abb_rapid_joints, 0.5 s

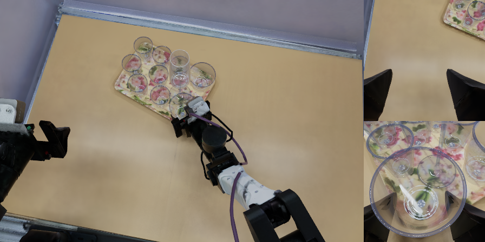R joints 34 124 58 53 -6 -2, 444 19 43, 74 63 -25, 65 -76 -1, 71. L joints 3 51 47 -26 -1 0, 299 327 208, 85 8 -52, 9 -100 0, 82. Camera 234 -11 757, 24 4 -97, 16 -99 0
T_ROB_R: MoveAbsJ [34.0,123.8,57.7,52.9,-6.0,-1.5], vmax, fine, tool0;
T_ROB_R: g_MoveTo 71.0;
T_ROB_L: MoveAbsJ [2.8,51.3,46.8,-25.5,-1.4,-0.1], vmax, fine, tool0;
T_ROB_L: g_MoveTo 82.4;

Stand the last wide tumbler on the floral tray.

T_ROB_R: MoveAbsJ [34.0,123.7,57.8,52.8,-5.2,-1.7], vmax, fine, tool0;
T_ROB_R: g_MoveTo 50.7;
T_ROB_L: g_MoveTo 83.2;
